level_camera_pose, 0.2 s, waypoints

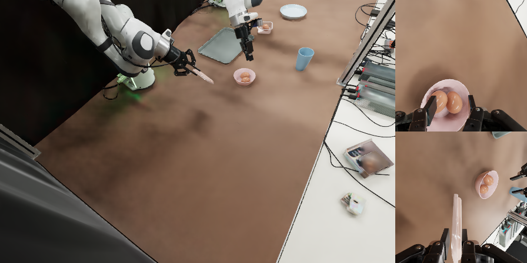R -59 658 798, 70 71 4, 61 -63 48, 20. L 223 735 969, 30 82 -49, 11 -54 -83, 48. Camera 863, -6 82 57, 100 8 0
R485664449570571504561437548020 L556684492530582451511446417048

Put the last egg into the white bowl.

R485664450571571504561437548000 L559683508528588463515458410049
